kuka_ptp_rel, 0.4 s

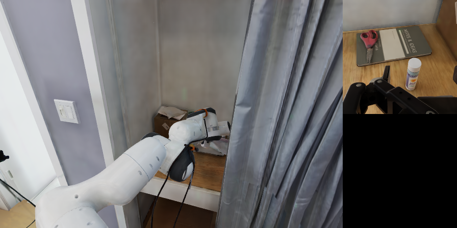R joints -7 74 9 -41 50 96 65, 765 178 117, -10 85 -52, 99 12 1, 87. Camera -75 -333 782, 74 51 -44, 57 -82 -1

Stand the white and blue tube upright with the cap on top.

PTP_REL {A1 0.18, A2 0.02, A3 -0.37, A4 0.11, A5 0.19, A6 -0.06, A7 0.28}
GRIP(87.6)
